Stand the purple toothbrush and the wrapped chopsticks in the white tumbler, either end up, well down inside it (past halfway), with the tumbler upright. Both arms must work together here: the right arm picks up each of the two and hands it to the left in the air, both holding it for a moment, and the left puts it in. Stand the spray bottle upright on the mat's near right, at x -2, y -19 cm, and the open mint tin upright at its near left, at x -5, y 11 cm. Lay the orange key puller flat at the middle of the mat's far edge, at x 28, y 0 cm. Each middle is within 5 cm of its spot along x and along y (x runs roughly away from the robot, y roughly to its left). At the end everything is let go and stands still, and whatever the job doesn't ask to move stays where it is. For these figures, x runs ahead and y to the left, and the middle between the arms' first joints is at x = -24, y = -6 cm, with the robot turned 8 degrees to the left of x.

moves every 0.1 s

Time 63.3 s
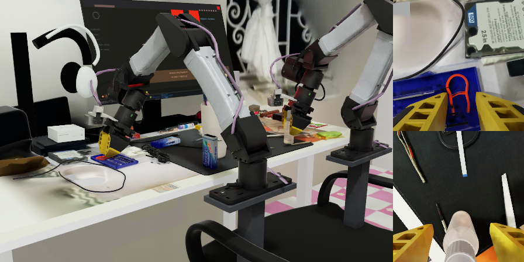C514 R572579575463593497495501600067 L437586539453582469443499582032

R499500501500500500512 L503505496
R502494498499500498506 L502503498
R504489496498500498500
R504470496498500497500
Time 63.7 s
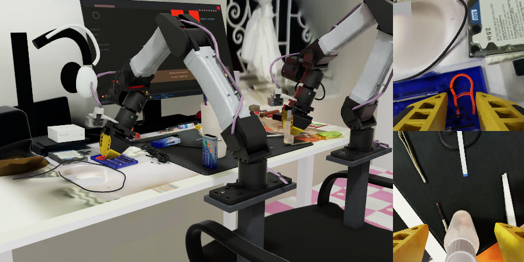C514 R572578575464593496495503600076 L438587538453582467444501583032

R503454497
R501441499
R503440498500500499500
R504454497499500498500
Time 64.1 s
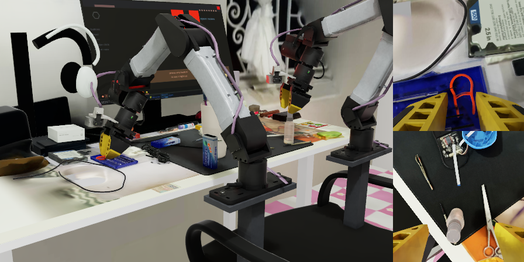C514 R570560578461592499495499600076 L438587538453582468445501583032

R504468496499500498500
R505484495
R505492495
R504495497
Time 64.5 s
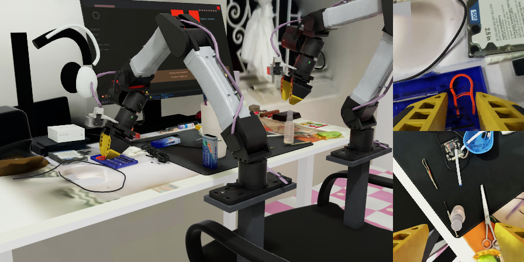C514 R571555577462592498495501600076 L438587538453582468445501583032

R502495499
R501494500
R501494500
R501494501
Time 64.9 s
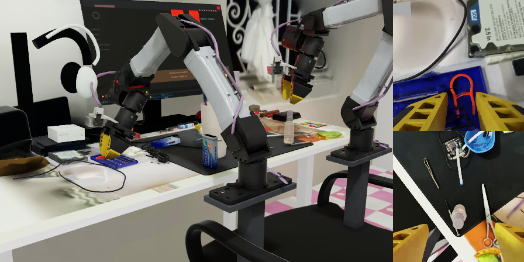C514 R571555577462593497495501600076 L438587538453582468445501583032

R501496501
R501498501
hold
hold
